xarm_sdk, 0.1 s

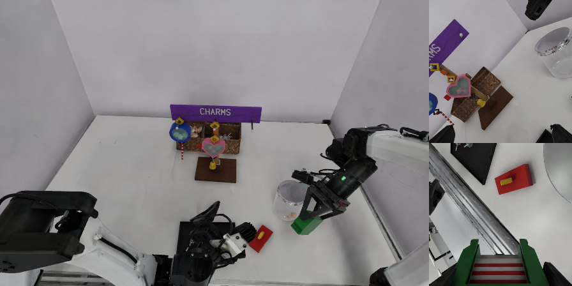R 179 -262 142, -34 58 -74, 35 -65 -67, 74. L 160 -48 153, 90 -44 -6, -36 -66 -66, 89. Camera -163 -11 691, 75 0 -67, 2 -100 2
right.set_servo_cartesian([179.3, -261.6, 141.7, -137.8, 0.8, 29.1])
right.set_gripper_position(676)
left.set_servo_cartesian([160.0, -48.5, 153.0, -94.8, -48.4, -112.4])
left.set_gripper_position(811)

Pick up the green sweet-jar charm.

right.set_servo_cartesian([190.5, -212.7, 154.5, -130.1, 6.6, 23.5])
right.set_gripper_position(624)
left.set_servo_cartesian([150.6, -63.6, 158.7, -89.6, -41.7, -109.7])
left.set_gripper_position(815)
